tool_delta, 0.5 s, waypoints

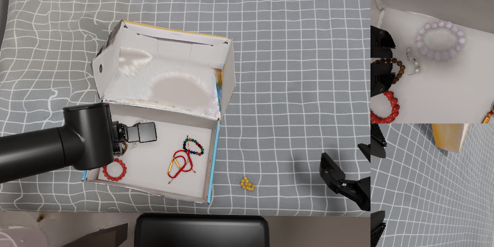R 354 668 77, -18 59 79, 97 -2 24, 82. L -254 809 110, -13 99 5, 13 7 -99, 8. Camera 856, -5 98 20, 100 5 0

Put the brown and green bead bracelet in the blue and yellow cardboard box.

L501499503500501500515
